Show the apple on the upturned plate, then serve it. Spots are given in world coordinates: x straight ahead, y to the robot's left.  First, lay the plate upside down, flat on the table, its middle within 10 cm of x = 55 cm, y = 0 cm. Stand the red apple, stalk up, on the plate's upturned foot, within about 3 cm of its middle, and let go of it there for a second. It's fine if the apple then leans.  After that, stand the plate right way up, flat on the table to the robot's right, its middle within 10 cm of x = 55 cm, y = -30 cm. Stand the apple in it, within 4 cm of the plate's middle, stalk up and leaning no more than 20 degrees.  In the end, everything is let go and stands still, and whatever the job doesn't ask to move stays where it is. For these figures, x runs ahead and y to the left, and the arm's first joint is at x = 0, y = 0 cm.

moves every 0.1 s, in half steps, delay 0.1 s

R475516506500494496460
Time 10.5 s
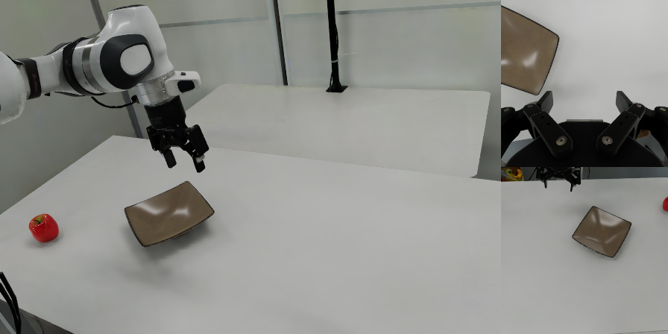C532 R444623448507600493581490442089e381549348

R450530510500488488460
R445532510500488488460
R439534507499480479472
R440530502501474471487
R438530498501468464500
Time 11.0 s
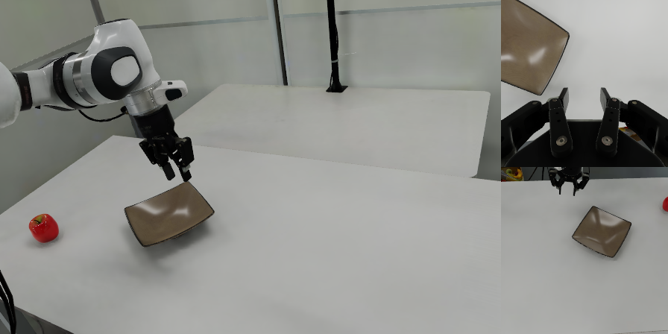C532 R436629452513599493585485450048e379549347

R434530496502464461500
R433532494502462461500
R435532493503462463500
R438532494503462463500
R439530496503462463500
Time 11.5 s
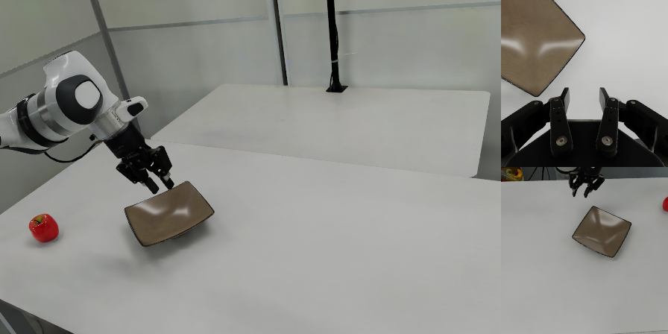C532 R424636455535594498590466471047e373548342

R439530496503462463500
R438528498503462463500
R438528498501462464500
R437528501501462464500
R438528503503462463500
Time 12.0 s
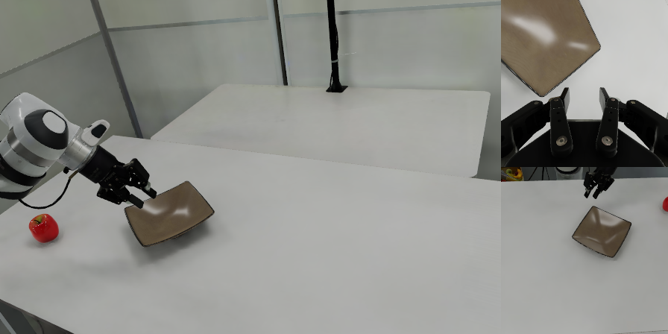C532 R411644457554584509584446494047e369547339

R439528504503460463500
R439528504503460463500
R438528505502460466500
R437528508502460466500
R435530512502462466500
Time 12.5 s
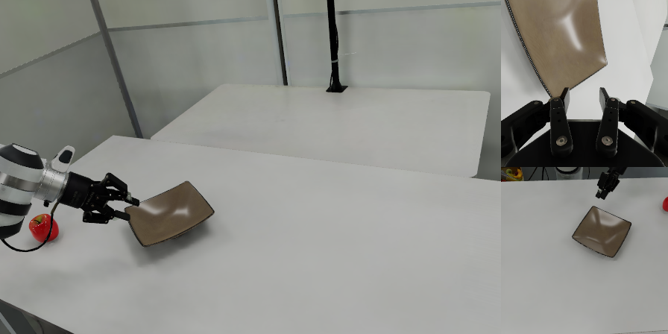C532 R401650458567571522570430512047e367547338

R431538517502464468500
R431542517502470473500
R438538517501478478500
R459524513502486485500
R469520514502494492500
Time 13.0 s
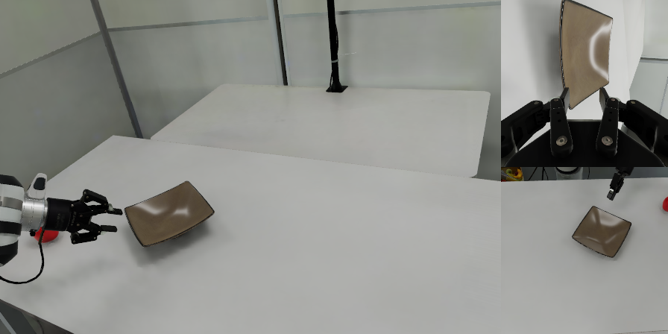C532 R387658460572558539551418527047e365548343

R477516516503498493500
R477516519504500495500
R478514521
R479514520
R482510520
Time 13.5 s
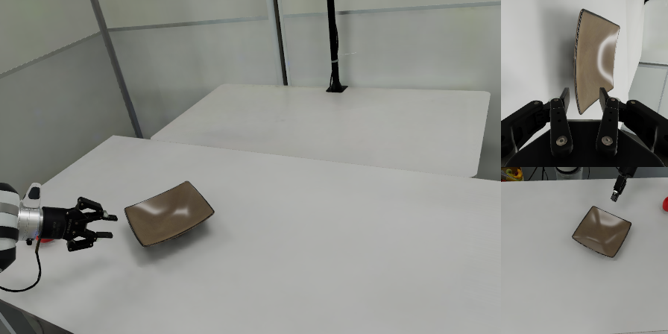C532 R382662461572556541549417528047e366549348

R484508519
R484506519
R484506519
R487504517
R492500514
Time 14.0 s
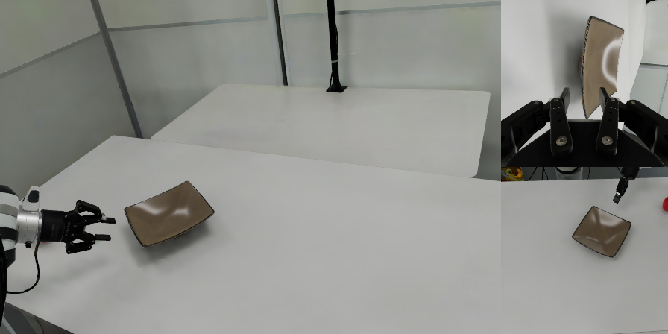C532 R380665463572556541549417528047e367550352

R496496512
R497492511
R497490511
R497490511
R496494509
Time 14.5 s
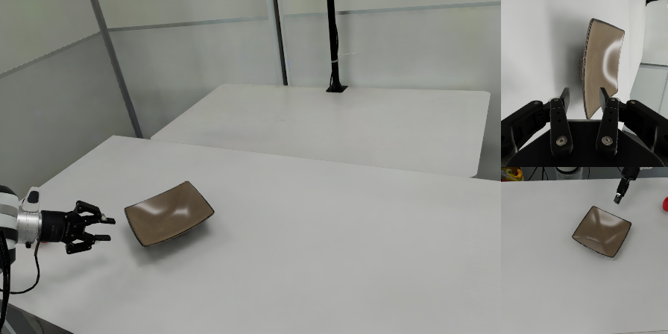C532 R379665463572556541548417528047e367550354

R497498507
hold
hold
hold
hold
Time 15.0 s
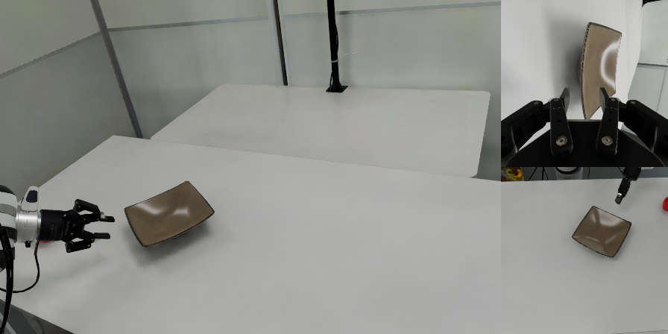C532 R379665464573555541547416527047e367551355

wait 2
R522516512
R540532527
R550540532
R561552542
R565558549
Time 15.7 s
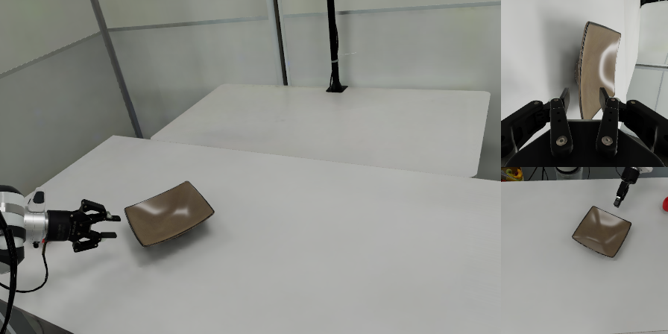C532 R383667467574553542546415526047e369552358

R548548541
R543546535496500505500
R536540532497500507500
R532534529
R531532528499500506500
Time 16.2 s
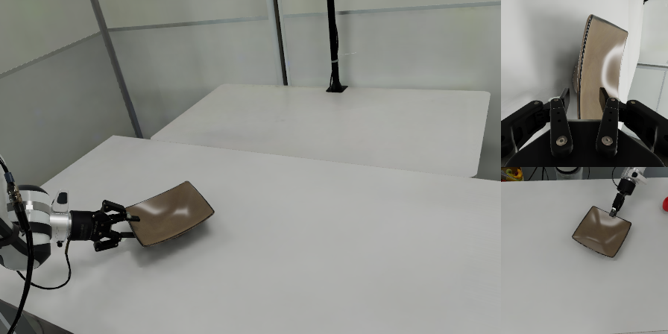C532 R392674473575552541545415527047e373555367

R521526520499498506460
R513520513499498506460
R507514507500498507460
R503508505500498507469
R505506504499498506484
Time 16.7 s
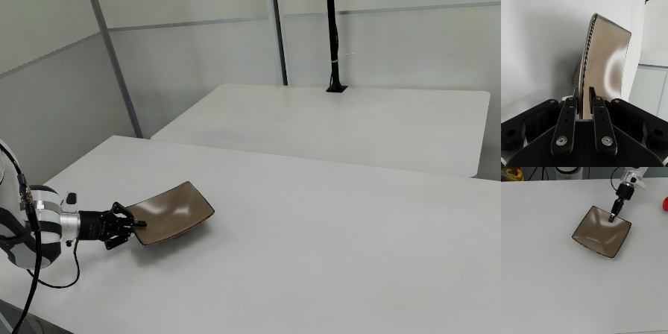C532 R394677476574553541546415527012e375557371

R507500503499498506493
R507498503499498503493
R506498501499498503493
R504498500
hold
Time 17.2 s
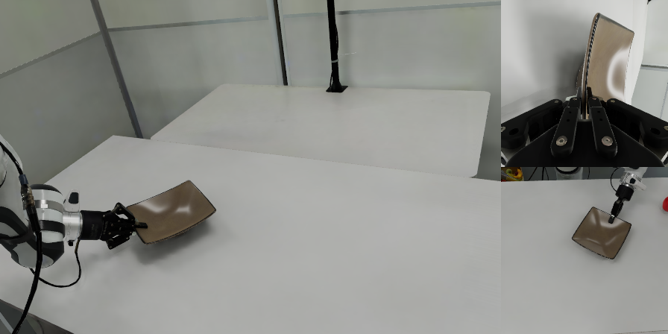C532 R395678477573554541547416526008e376557371

R500498496
R500498496
R499474487494500506493
R498448478491502512493
R501426478485506526493
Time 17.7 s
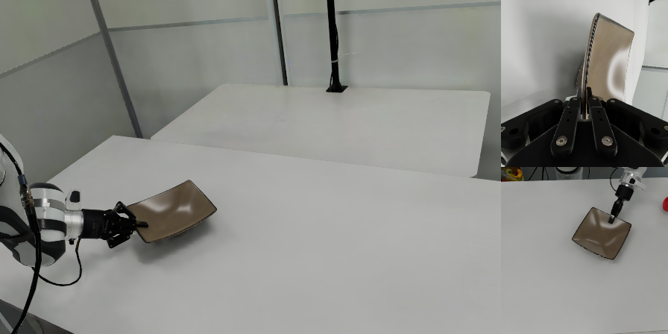C532 R395677477572556541549417528008e376557369

R505408478480510533493
R513400483479514539493
R520394487481518538493
R516416495487514524493
R509444499493508511493
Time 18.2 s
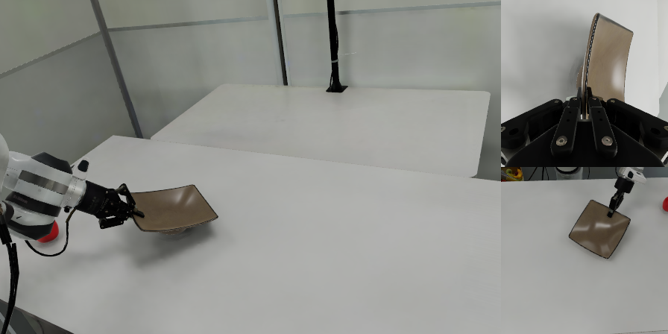C532 R397665474558577528569436533008e374552358

R499472498
R495488496
R496490498
R496490498
R496488498
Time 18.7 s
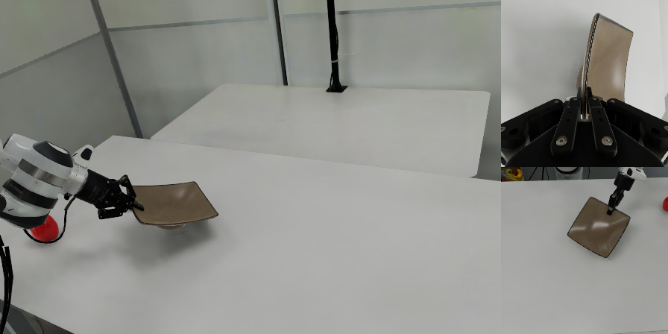C532 R398662474555580526572439533008e374551355

R497488499
R499488498
R499490498
R500492496
R499496498
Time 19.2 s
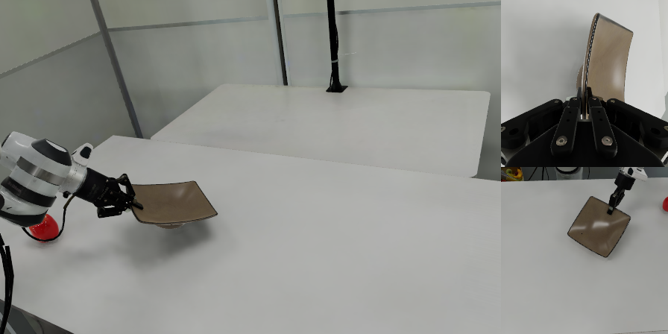C532 R397660475555580525572439533008e373551355

hold
hold
hold
R509484499497508514493
R518468498491516527493
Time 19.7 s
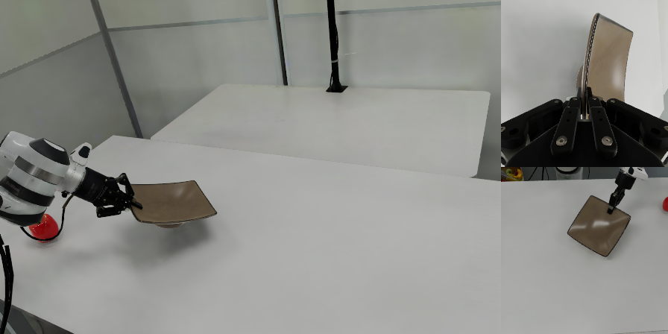C532 R397660474555580524573440533008e373550355

R531454497487522536493
R547446500486526539493
R556452496490526541493
R560462494491528543493
R565466491491528543493
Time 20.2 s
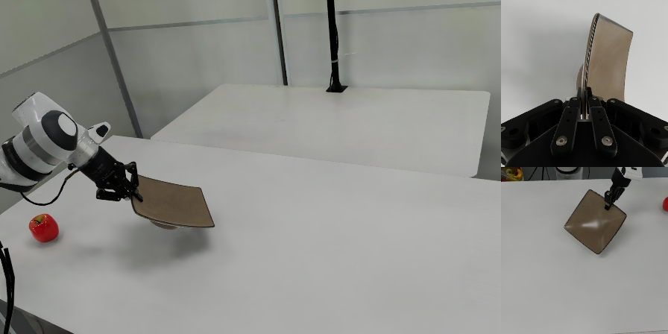C532 R401652472537592510589461525008e374550353

R569466486492528545493
R575462484495530545493
R578458482497530544493
R583458479497530544493
R587460477499532545493
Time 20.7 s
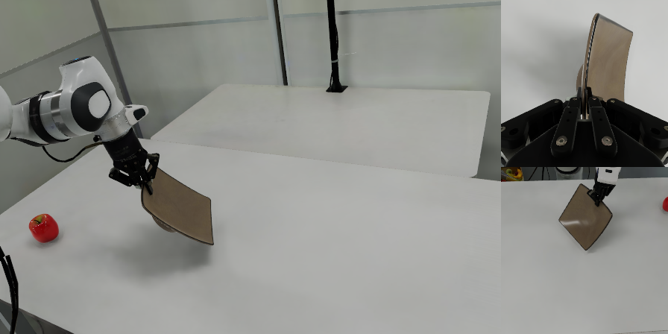C532 R411643467510600500599490509008e378550352

R589464476500532547493
R591470477502532546493
R595478475503534547493
R595482475505534546493
R595490472506534548493
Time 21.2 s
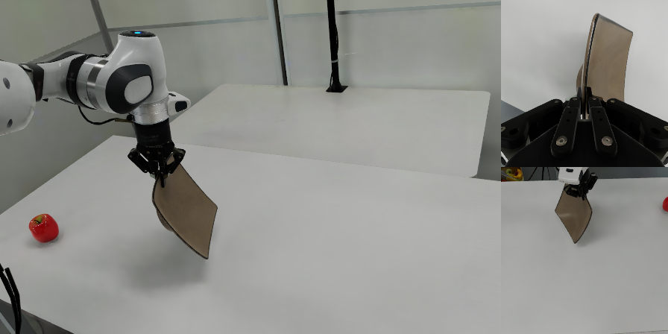C532 R424634459481598502598520492008e383550351

R597492471508534547493
R594498470508536547493
R593502471509536546493
R588506472511536545493
R585510471512536547493
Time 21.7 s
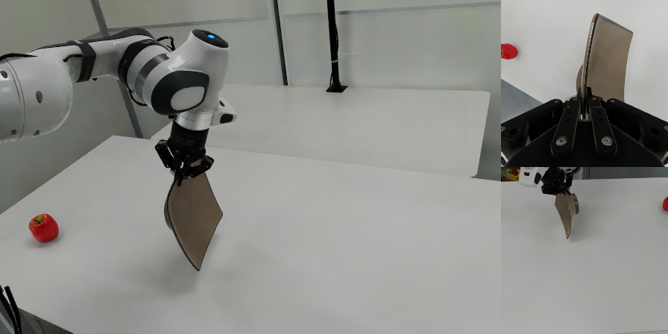C532 R436630451454588514585548478008e390552352

R582516469514536545493
R579520468514538545493
R573526467515536547493
R568532465517536546493
R562544467519534550493
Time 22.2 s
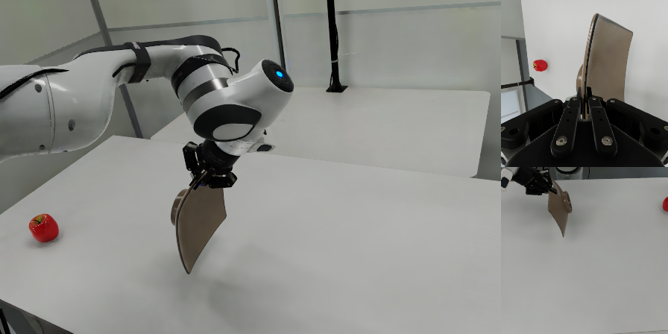C532 R446629444437570532564571472008e398554351

R556554465520532548493
R550568467521528550493
R547576469524524551493
R543586474525518553493
R542592477526514554493
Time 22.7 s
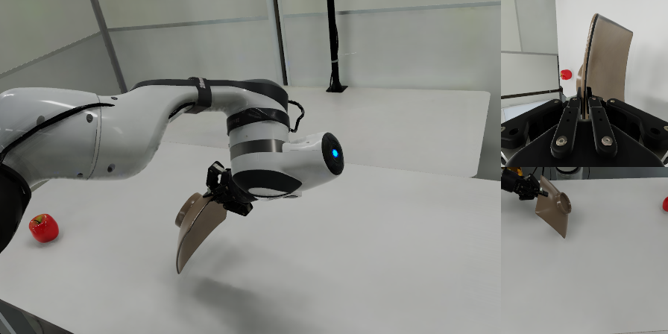C532 R453635439426545550540589479008e408559352

R541596479524512554493
R542598481523510552493
R541592487518508545493
R538586489515506540493
R538558489506504525517
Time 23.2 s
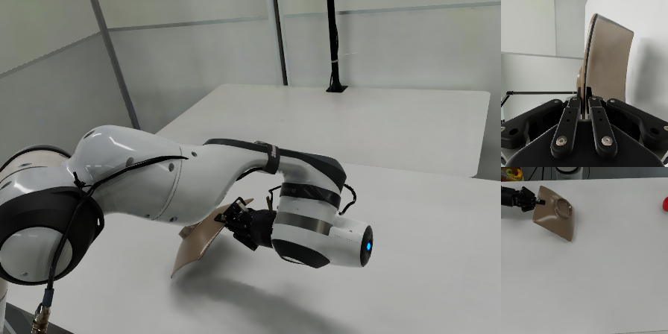C532 R456649436420515558515599495008e423570355

R537532487498504515517
R536522485490504504534
R534526484483504496525
R528544480479506492534
R524560478474506488525
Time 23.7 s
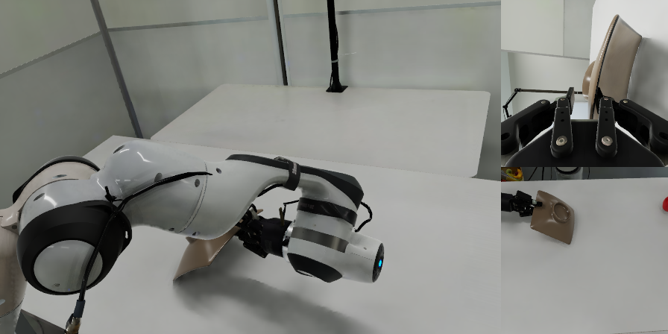C532 R459652436419510558512599499037e428576356

R518576480468508482533
R512586481464508480525
R503592486462508476531
R493598488462508476523
R491602485461508475515
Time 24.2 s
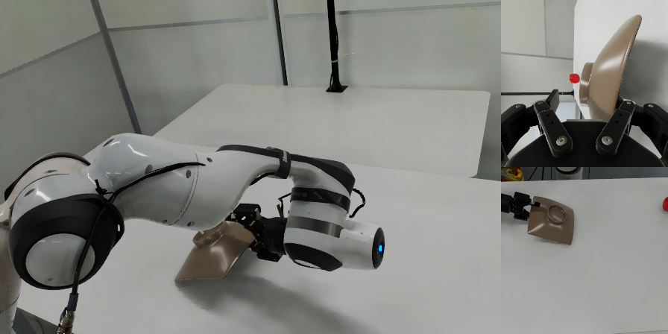C532 R462657436421524557523597492075e427574356

R492604479464508475507
R495588473468508482500
R498582471472508485500
R501578467473510486500
R502576468474510488500
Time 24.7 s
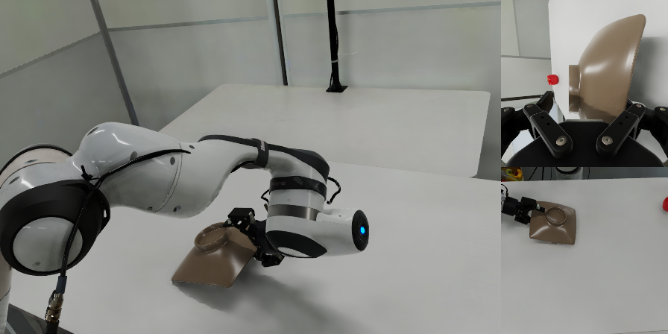C532 R460667439427542553538590480090e422570359

R501572467475508490500
R501566467478508490500
R502564466480508494500
R503562467482508497500
R502562466483508499500
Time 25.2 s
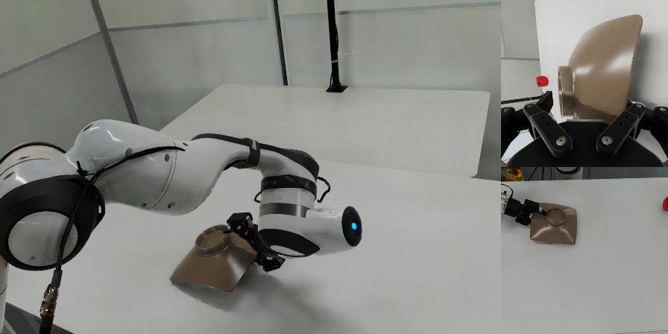C532 R460672439430549552543587476090e420569359

R505564466483508499500
R505562466485508498500
R506558468486506499500
R504554469486506499500
R506552471486506499500
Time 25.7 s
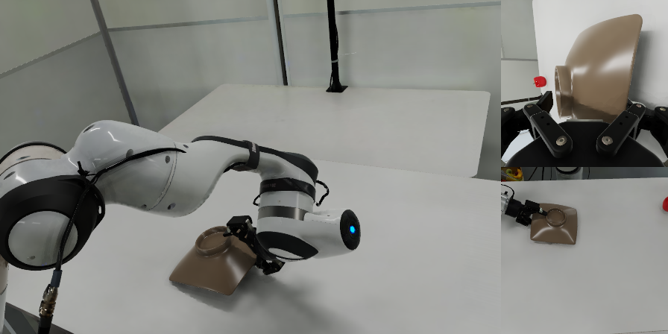C532 R459673438430549552543587475090e420569360

R507552470486506499500
R507552470486506499500
R506546475487506501500
R506532482489506502500
R505516492494504501500
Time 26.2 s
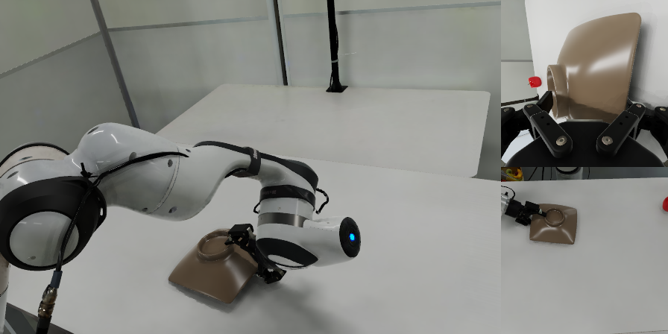C532 R460678435431552551543586471089e420570360

R502510496
R502510496
R502510496
R502510496
R502510496
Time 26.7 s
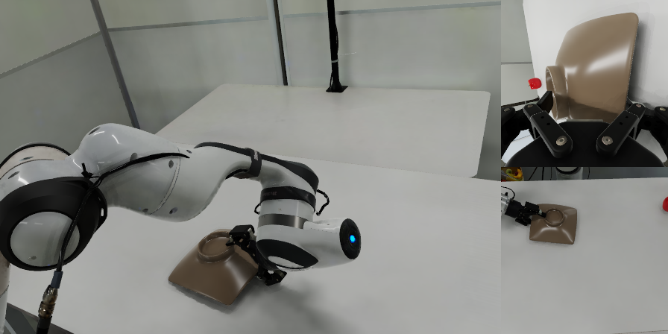C532 R460678435432552551542585469089e420570360

R502510496
R502510496
R502510496
R502510496
R502510496
R502498496
R505486497
R511486491
R518484487
R528482480
R535482476
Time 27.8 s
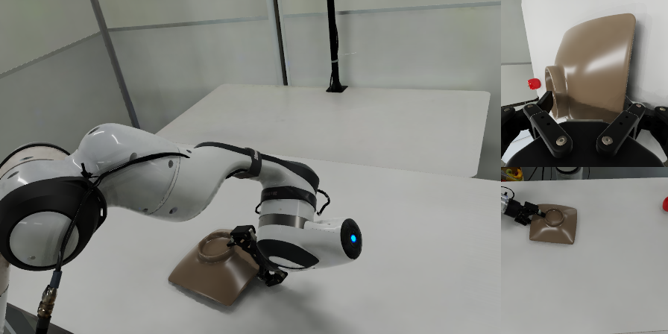C532 R461679434432553551542585468089e421570360

R540480473
R543478474
R545472474505498504500
R545466474506496506500
R535424481506496506500
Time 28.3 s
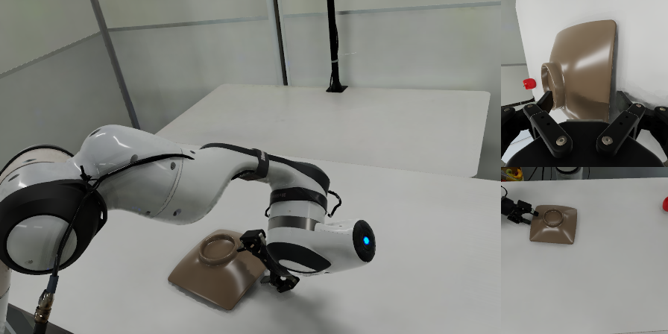C532 R468678428434556551544583466089e421570358

R524386485506496506500
R484362505506496506500
R447352521505496504500
R416376531503496501500
R394408534501496497500
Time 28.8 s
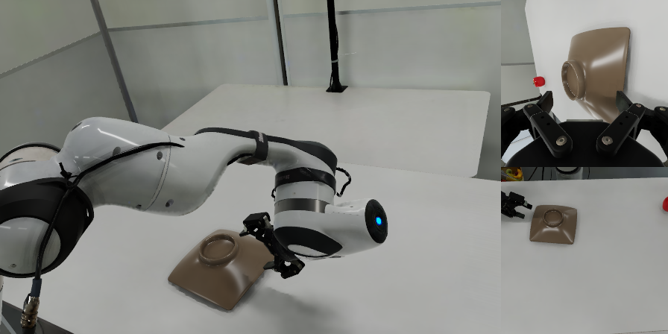C532 R470663427433555551543584466089e419567355

R383434535498496497500
R409458523
R410470522498500492500
R411474524495502489500
R400474529494502487500
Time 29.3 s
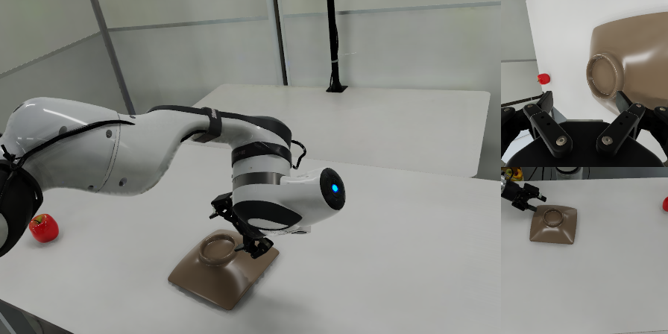C532 R455656433434558548546582465089e407558353

R418472522495500489500
R413474523494500487500
R410476522493500485500
R401480526490500483500
R418480520492500486500
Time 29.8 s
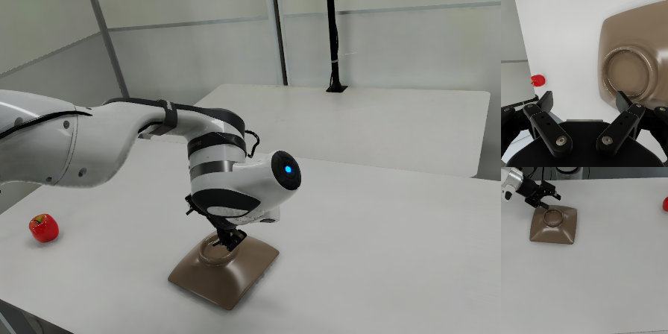C532 R442655439439565545552576461089e396553350

R415480519492500486500
R414480520492500484500
R404484524490500483500
R422484518492500486500
R417482518492500486500
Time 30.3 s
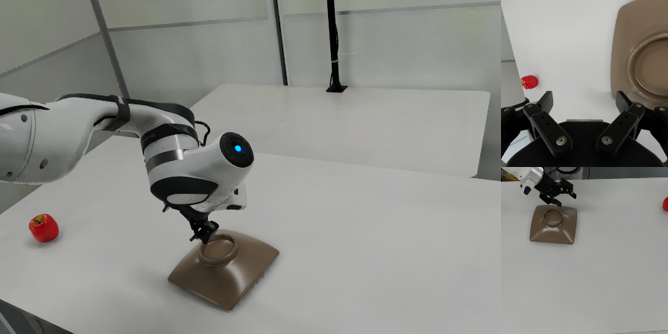C532 R427655444445574540559568456089e386550346

R417484518491500485500
R409486523490500483500
R424486518493500485500
R420486519493500485500
R419486517491500485500
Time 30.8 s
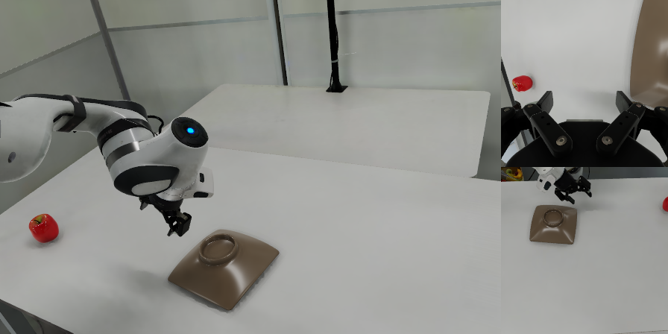C532 R415654449451580535564560452089e379548343

R409488521490500483500
R425488516492500486500
R423488517492500486500
R422490518491502485500
R413490523488502484500
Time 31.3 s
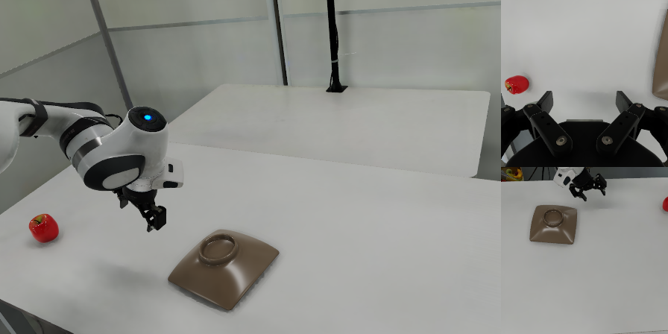C532 R401654454459586530569550449089e373547340

R428490516492500486500
R424490518492500486500
R424490518489500486500
R413492523488500484500
R430490520490500487500
